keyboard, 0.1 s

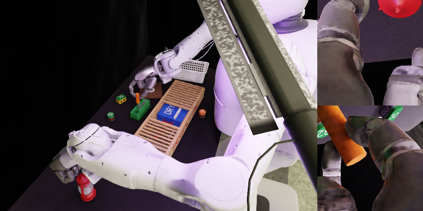R -94 694 857, -26 85 -46, 86 -1 -51, 14, tips -43 -83 196, -43 -105 196, -26 -77 96, -5 -81 91, 14 -87 80. L -250 656 425, 3 100 3, -100 3 -2, 60, tips -49 61 200, -48 131 199, -22 72 103, -2 75 100, 16 82 88. Camera 804, 0 66 75, 100 -1 0

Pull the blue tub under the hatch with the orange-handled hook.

R> f2 x14
